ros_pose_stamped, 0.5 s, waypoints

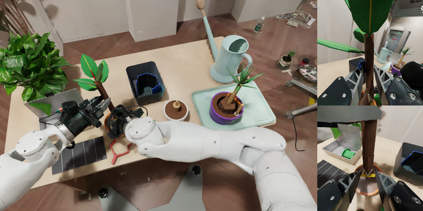R 460 86 134, 66 40 -64, 52 -85 0, 33. L 491 110 229, 62 -78 -12, -74 -62 27, 20. Camera 104 0 817, 48 -10 -87, -20 -98 0
right_pose: {position: {x: 0.4602, y: 0.0856, z: 0.1342}, orientation: {x: -0.871, y: -0.246, z: -0.409, w: 0.117}}
right_gripper: {position: 0.0326}
left_pose: {position: {x: 0.4908, y: 0.1098, z: 0.2294}, orientation: {x: 0.711, y: -0.231, z: 0.552, w: 0.368}}
left_gripper: {position: 0.0198}

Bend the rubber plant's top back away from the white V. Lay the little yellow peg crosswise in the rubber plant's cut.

right_pose: {position: {x: 0.4649, y: 0.0887, z: 0.1482}, orientation: {x: -0.889, y: -0.248, z: -0.371, w: 0.106}}
right_gripper: {position: 0.0203}
left_pose: {position: {x: 0.4906, y: 0.1098, z: 0.2295}, orientation: {x: 0.713, y: -0.231, z: 0.550, w: 0.369}}
left_gripper: {position: 0.0000}
